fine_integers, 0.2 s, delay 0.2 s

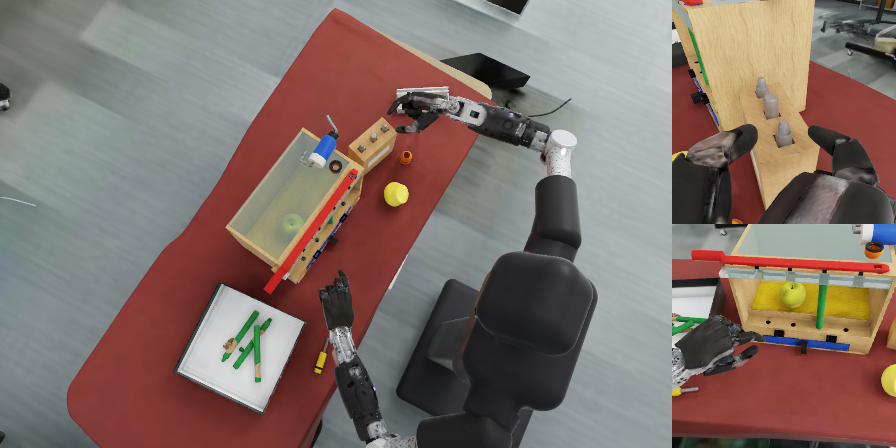R 427 -395 171, 63 69 -35, 74 -68 0, 39, tips 19 6 142, 21 71 146, 4 36 87, -12 31 84, -31 30 83. L 389 32 117, 33 -82 -46, 9 -46 88, 23, tips 14 22 140, 13 68 145, 15 37 84, 30 31 80, 47 27 75. Camera 324 192 1409, 10 -21 -97, -91 -42 0
42654,-39483,17094,-20648,-9049,-14358,3927,1937,586,14178,2142,7070,14635,424,3597,8744,-1215,3086,8427,-3072,3024,8252,38860,3210,11687,20395,3052,2914,2266,1374,2163,13973,1263,6778,14543,1455,3701,8401,2966,3074,7992,4661,2686,7492

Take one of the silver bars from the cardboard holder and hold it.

42650,-39484,17102,-20640,-9044,-14365,3634,1937,581,14178,2143,7073,14636,425,3598,8744,-1215,3086,8427,-3072,3024,8252,37229,7575,14299,16616,5111,-1171,3041,1374,2240,13960,1263,6777,14543,1455,3701,8401,2966,3074,7992,4661,2686,7492
